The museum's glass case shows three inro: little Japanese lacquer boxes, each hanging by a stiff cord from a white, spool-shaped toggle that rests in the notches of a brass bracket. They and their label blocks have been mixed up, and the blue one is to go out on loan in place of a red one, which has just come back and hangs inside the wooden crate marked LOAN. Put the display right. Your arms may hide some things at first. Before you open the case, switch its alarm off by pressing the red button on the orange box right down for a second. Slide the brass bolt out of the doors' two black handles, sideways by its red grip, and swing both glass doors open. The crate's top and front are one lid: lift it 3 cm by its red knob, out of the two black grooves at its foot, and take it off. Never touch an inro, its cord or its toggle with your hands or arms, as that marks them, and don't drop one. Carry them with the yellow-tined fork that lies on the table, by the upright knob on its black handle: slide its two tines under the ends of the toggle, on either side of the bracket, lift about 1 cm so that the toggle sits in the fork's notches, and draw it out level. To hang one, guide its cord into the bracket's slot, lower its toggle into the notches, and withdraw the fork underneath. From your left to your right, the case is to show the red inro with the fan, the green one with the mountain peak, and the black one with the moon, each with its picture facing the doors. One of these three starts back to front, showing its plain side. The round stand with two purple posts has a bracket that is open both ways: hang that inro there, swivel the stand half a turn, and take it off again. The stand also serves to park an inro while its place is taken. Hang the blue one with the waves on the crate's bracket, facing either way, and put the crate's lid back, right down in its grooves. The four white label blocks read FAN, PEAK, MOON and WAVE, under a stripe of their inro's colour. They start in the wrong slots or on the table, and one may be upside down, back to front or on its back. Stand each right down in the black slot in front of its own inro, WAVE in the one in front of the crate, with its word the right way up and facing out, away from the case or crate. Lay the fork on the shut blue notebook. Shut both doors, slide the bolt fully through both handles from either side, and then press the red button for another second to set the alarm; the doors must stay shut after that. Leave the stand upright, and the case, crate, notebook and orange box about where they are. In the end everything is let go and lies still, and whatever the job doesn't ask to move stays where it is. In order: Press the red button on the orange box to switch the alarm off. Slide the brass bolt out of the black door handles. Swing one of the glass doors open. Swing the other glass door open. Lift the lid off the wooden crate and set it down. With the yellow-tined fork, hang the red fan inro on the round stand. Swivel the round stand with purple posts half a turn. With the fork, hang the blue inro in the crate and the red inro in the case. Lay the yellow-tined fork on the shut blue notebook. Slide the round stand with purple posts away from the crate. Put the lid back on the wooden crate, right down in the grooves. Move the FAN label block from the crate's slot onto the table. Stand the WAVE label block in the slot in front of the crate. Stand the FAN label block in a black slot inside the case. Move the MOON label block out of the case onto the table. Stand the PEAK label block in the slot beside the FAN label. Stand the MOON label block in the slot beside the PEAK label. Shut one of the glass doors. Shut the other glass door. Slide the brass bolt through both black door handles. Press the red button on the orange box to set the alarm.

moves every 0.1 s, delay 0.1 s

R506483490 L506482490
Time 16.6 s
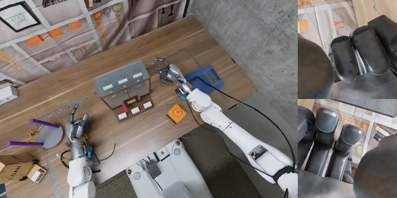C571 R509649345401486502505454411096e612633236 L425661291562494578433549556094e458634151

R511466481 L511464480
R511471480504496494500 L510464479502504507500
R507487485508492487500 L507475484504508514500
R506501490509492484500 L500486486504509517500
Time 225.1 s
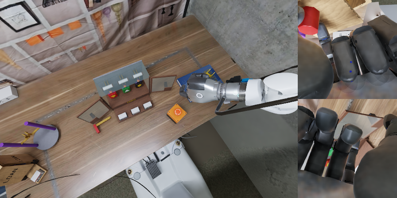C571 R545630312501567574600500498042e647594244 L357634226511597523411499546020e437604122

L500498501
hold
L497499501
L494501502499500500490
L494502503
L495503503498500500490
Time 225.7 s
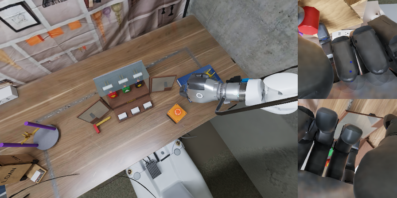C571 R545630312501567574600500498042e647594244 L355634227511597523411499546020e436603123

L495503503
L494503503
L496505502499500500490
L497507502
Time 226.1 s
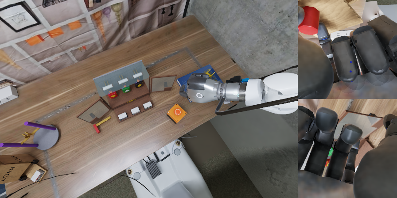C571 R545630312501567574600500498042e647594244 L353634228511597522411500546020e435602126

L498508501
L499508501
L501506502
L502504505
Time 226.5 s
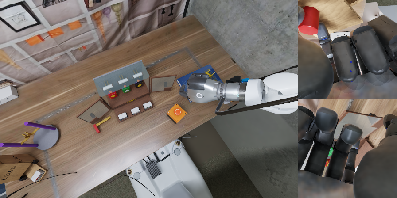C571 R545630312501567574600500498042e647594244 L353637228511597521411500546020e434602127

L500504502500499499490
L498505498502500498490
L497506495502500498490
L496507494502499498490
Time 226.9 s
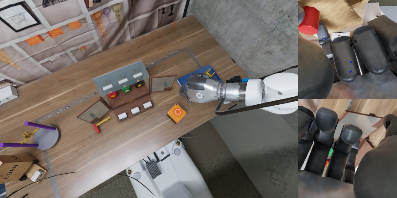C571 R545630312501567574600500498042e647594244 L353638229512597522411501546020e435603127

L497503496
L497504496502500498490
L497506495
L497507495502500498490
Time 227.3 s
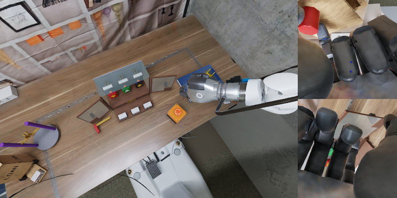C571 R545630312501567574600500498042e647594244 L352639227514596525411501546020e435604127

L498507496
L498507497502499499490
L499506498
L500507498
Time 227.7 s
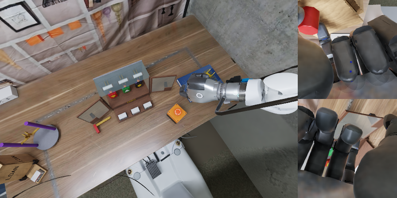C571 R545630312501567574600500498042e647594244 L351642226515595527411501546020e435604128

L499508498
L500509498
L500507499
L500504500
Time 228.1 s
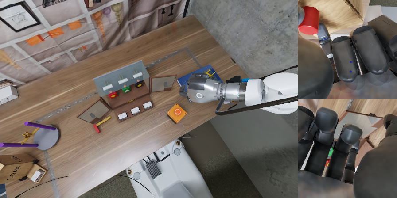C571 R545630312501567574600500498042e647594244 L351643226516595528411501545020e436605128

L500503499
hold
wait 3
L500502497500500499528
L499502495500500500528
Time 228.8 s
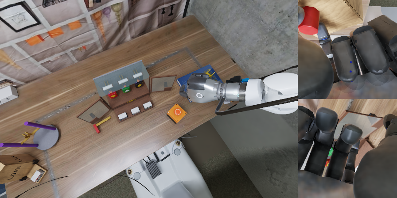C571 R545630312501567574600500498042e647594244 L351644226516595527411502545020e436605128

L499501495500500500520
L500500497
hold
hold
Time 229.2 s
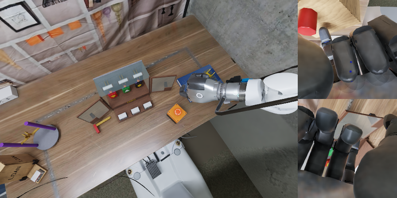C571 R545630312501567574600500498042e647594244 L350644224516595528411501546041e436605127

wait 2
L498487496
L496473492
L499470492499503504500
L504476493498507508500
L513490494497511511500
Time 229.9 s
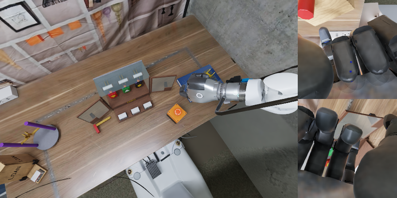C571 R545630312501567574600500498042e647594244 L350636222514595526412500548041e435602125

L516497494496513514500
L517500495496514515500
L516500495496514514500
L514502495496513514511
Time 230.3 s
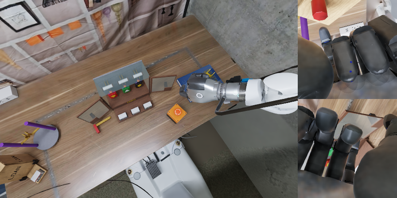C571 R545630312501567574600500498042e647594244 L356635219500598520424487563041e436601121

L513504495496513514511
L514506496496514514506
L513506497496514514500
L511508497496514514500
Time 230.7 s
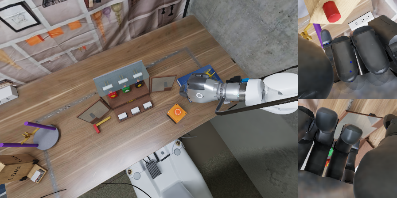C571 R545630312501567574600500498042e647594244 L361637218484597515441478577051e437600118

L510509497496514514500
L510511497496514514500
L509513497496513514500
L509514499496514513500
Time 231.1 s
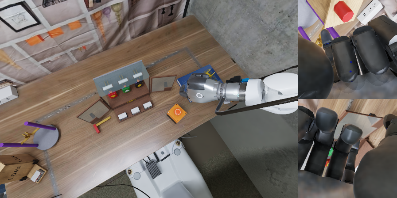C571 R545630312501567574600500498042e647594244 L365642216466593514462473588051e438599116

L509514499496514513500
L508517499496514513500
L508519499496514513500
L509520500496514513500
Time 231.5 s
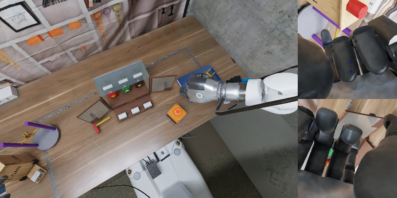C571 R545630312501567574600500498042e647594244 L367648215451586516485474595051e438598115

L509521501496514513500
L508522501495514513500
L507524501495514513500
L508525501495514513500
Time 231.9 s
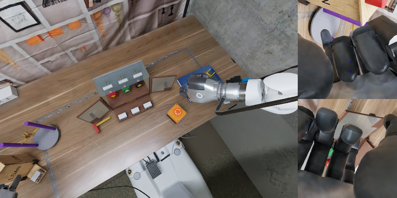C571 R545630312501567574600500498042e647594244 L369656214439576521508479598051e439597114

L509527501495515513500
L509526501495514512500
L508523501496511510500
L508520501497509507500
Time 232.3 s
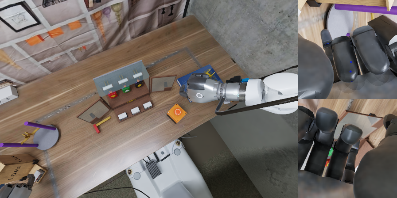C571 R545630312501567574600500498042e647594244 L370666214430566528529490595051e438596113

L506511501498506504500
L504509501499505503500
L502508501499505504500
L503510500498504504500
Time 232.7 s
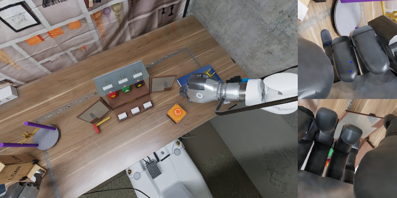C571 R545630312501567574600500498042e647594244 L372671214429562533538494593051e438596113

L503508501498504504500
L503507502499504504500
L504508501499505503500
L504508501499504503500
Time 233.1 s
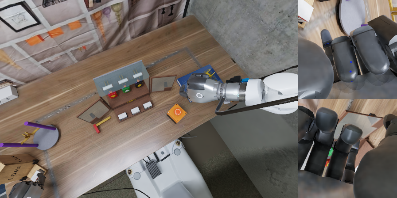C571 R545630312501567574600500498042e647594244 L373674214427559535542498591051e438596114

L502505500499502502500
L501501501
hold
hold
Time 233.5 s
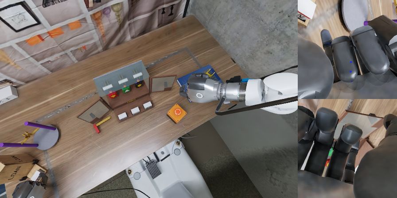C571 R545630312501567574600500498042e647594244 L373675214427558536545500590051e438597114

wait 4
L495510504
L490517506
L491517505
L491513505
L491510505
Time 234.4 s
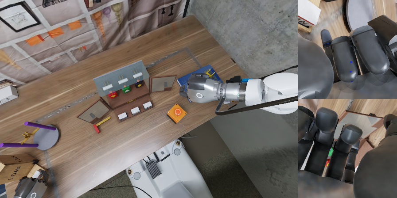C571 R545630312501567574600500498042e647594244 L370680216427557537545501589051e437599118

L491508504
L493506504
L494506504
L494505504
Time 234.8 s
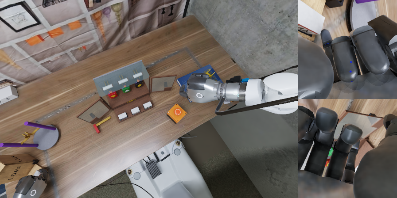C571 R545630312501567574600500498042e647594244 L367683218427557536545501589051e436601122

L494504503
L496503503
L498502501500500500496
hold
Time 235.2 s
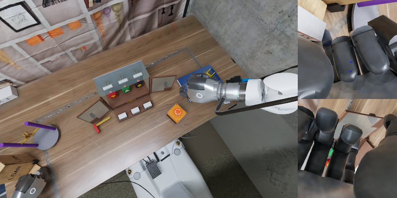C571 R545630312501567574600500498042e647594244 L365685219427557536545501589051e435602125

L500500499
L500500498
L500500499500500499460
L500500499500500499460
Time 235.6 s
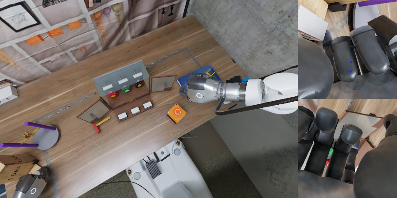C571 R545630312501567574600500498042e647594244 L366685218427558537545501589046e435602125

L499499500501500500463
L500499500501500500463
L500500500500500500463
hold
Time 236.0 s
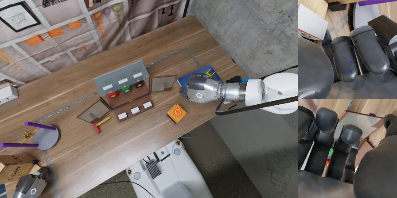C571 R545630312501567574600500498042e647594244 L366685218427558537545501589041e435602125

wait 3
L499498500
L498496501
L497493502
L497491502
L501480501
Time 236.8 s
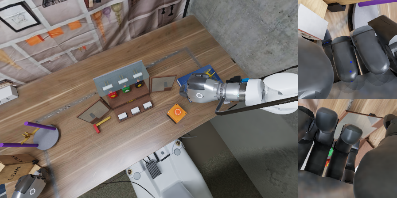C571 R545630312501567574600500498042e647594244 L365685218427558536545501589041e435601125

L505471501
L518479505500502501490
L531493509500504500490
L540501510500505499490
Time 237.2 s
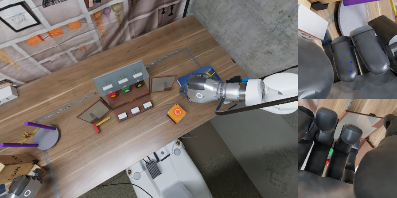C571 R545630312501567574600500498042e647594244 L369676220427557537546501589041e435597121

L527501506500503500490
L526500507500503500490
L531501509500503500490
L539501512500504499490
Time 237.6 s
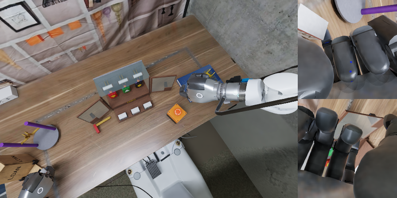C571 R545630312501567574600500498042e647594244 L380677223429557540550501587041e437597117

L528501508500503499490
L527500508501503500490
L532500509500503500490
L540501511500504499490
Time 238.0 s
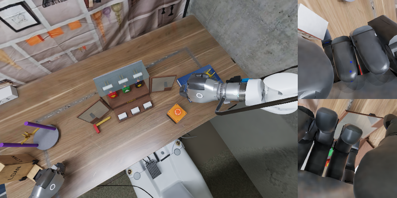C571 R545630312501567574600500498042e647594244 L391677226430557543553501585041e439598114

L528500509500503500490e505506496
L527501508500503500490
L532501509500504500490
L539500512501505500490
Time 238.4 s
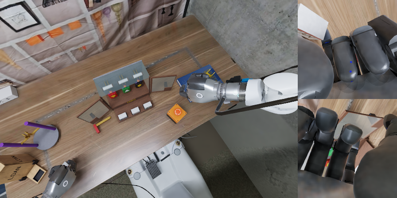C571 R545630312501567574600500498042e647594244 L403677230432557546557501582041e440599113

L529502507500503499490
L529503507500503499490
L530503508500503500490
L533503509500504499490
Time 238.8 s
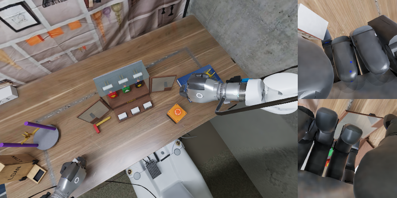C571 R545630312501567574600500498042e647594244 L414678233434557549560501580041e441601112

L527502507500503499490
L515507504
L507512502
L503514500
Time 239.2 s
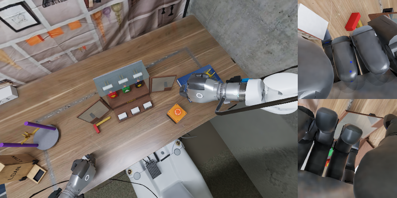C571 R545630312501567574600500498042e647594244 L422680235436557551563501578041e442602113

L501511500
L502509500e498500503
L501506501
L501507500
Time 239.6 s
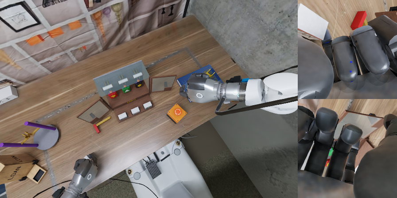C571 R545630312501567574600500498042e647594244 L423684235436557551563500578041e442603113

L500507500
L500508500
L501506500
L501503500
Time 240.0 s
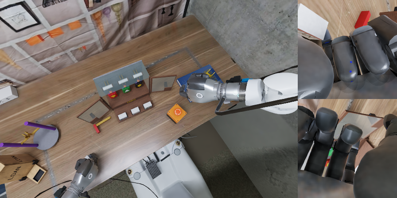C571 R545630312501567574600500498042e647594244 L423686235436558551563501578041e442604114

hold
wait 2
L498499501500500500525
L496498502500500500525
L497499501500500500521
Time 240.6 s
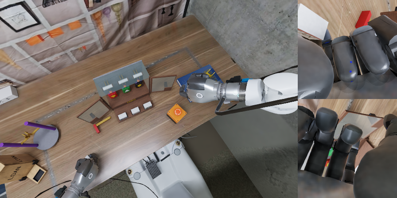C571 R545630312501567574600500498042e647594244 L422686236436557551563500578049e442604114

hold
hold
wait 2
L506490495
L511478490
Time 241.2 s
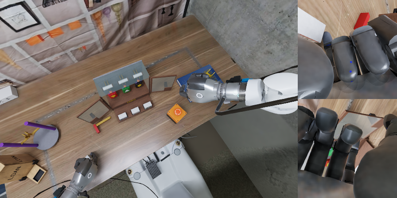C571 R545630312501567574600500498042e647594244 L422686236436558551563500578059e442604114

L517474496500502501500
L519476503500503501500
L522485516501505500493
L523493526501507500493
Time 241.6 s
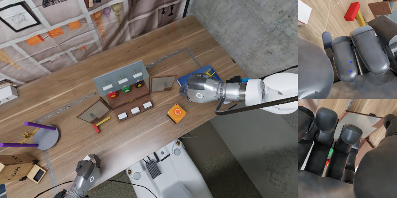C571 R545630312501567574600500498042e647594244 L428678235438558552565501576059e441600112

L523498528500507500500
L525498529500507500500
L526498530500507500500
L525498529500507500500
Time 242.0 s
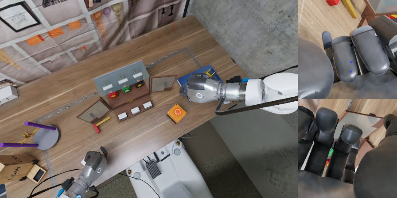C571 R545630312501567574600500498042e647594244 L437677245442558558571501570055e438603120

L525498529500507500500
L525498530501508500500
L525498529501508500500
L524499529500507499500
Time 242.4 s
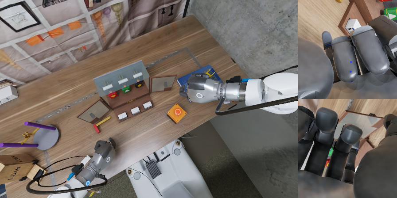C571 R545630312501567574600500498042e647594244 L446676257448557564578501562055e437609131

L525499530500507499500
L523498529500507500500
L523498529500507500500
L523498529500507500500
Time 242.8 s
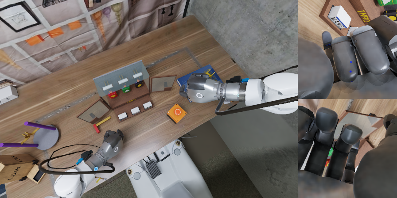C571 R545630312501567574600500498042e647594244 L455676268455558568584501555055e437614143

L522499527500506500500
L515499517500504500500
L512500513500503500500e499498516
L510500513500503500500e499498515
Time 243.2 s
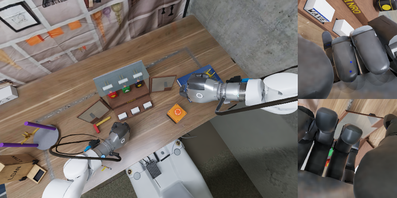C571 R545630312501567574600500498042e647594244 L462676276460558571587501549055e438617153

L511499514500503500500
L510499512500503500500
L507499509
L505500507500502500500
